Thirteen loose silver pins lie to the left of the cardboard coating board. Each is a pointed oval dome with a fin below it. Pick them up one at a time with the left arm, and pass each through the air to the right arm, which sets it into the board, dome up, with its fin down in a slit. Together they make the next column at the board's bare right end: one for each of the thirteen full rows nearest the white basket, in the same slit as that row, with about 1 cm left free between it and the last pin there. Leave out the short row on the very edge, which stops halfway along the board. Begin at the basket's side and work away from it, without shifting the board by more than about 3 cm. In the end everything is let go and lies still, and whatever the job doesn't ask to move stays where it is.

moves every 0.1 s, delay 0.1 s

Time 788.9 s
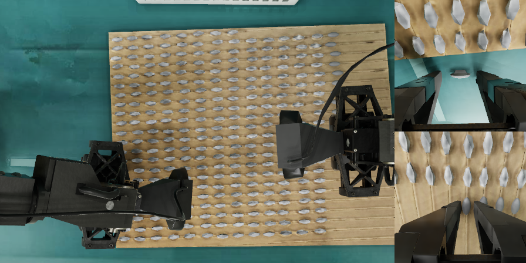C586 R550671257500600503495497600006 L451673236462592502494500400029

L490510504502501505500
L490510504502502505500
L490510504502501505500
L490510505502502505500
L490510504502501505500
L489510504502502506500
L490510504502502505500
L490510504502502505500
L491510504502501505500
L490510504502502505500
L489510504502502505500
L490510504502501505500
L489510504502501505500
L490510504502502505500
L490510504502502505500
L490510504502502505500
L490510504502502505500
L489510504502502505500
L489510504502502505500
L490510504502501505500
L490510504502502505500
R500500499500500500514 L489510504502502505495
L490510504502502505495
R499499500500500500496 L490510504502502505494
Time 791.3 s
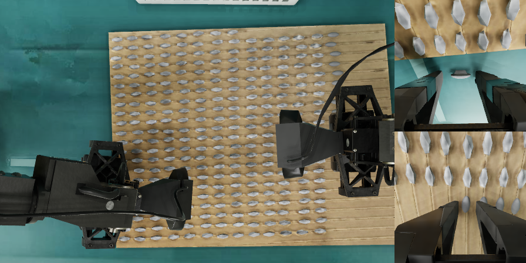C586 R550671257500600503496497600014 L451673236462593502494500400026

R500500500500500500494 L489510504502501506494
L490510504502501505494
L490510504502502505494
L490510504502501505494
L490510504502501505494
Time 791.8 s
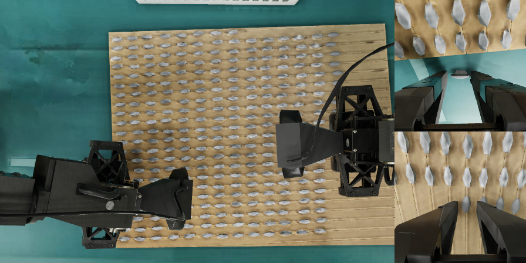C586 R550671257500600503496497600011 L451673236462593502494500400017

L490510504502501505495
L490510504502502505507
L490510503502501505500
L490510504502501505500
R498495501 L492504504502501504500
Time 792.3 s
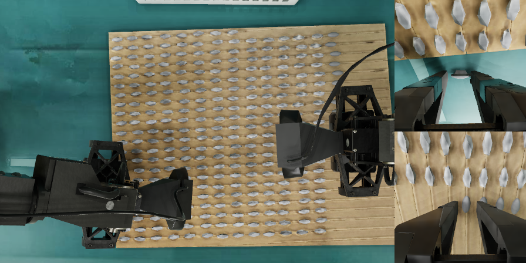C586 R550671257500600503496497600011 L451673236462593502494500400017

R496490500 L493499503501501503500
R495482501499501501500 L495491502501503503500
R490473501499501503500 L498484503501505503500
R486474502497502503500 L502487503502509504500
R485480503495503502500 L504493503502513505500
R481484503493504502500 L508498503502518504500
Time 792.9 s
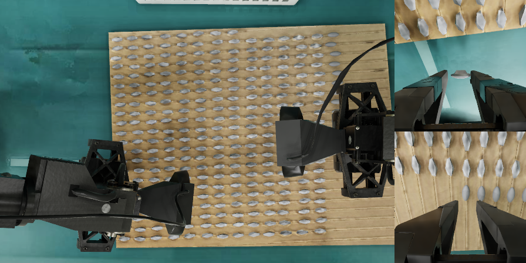C586 R550665257503600501498499600011 L452667237461592504489500401017

R479486503492505503500 L510501503502521505500
R478489503491506502500 L512504504502522505500
R477489502490506502500 L514505504502523505500
R476489502490506502500 L515505504503523505500
R476489502490507503500 L514505504503523505500
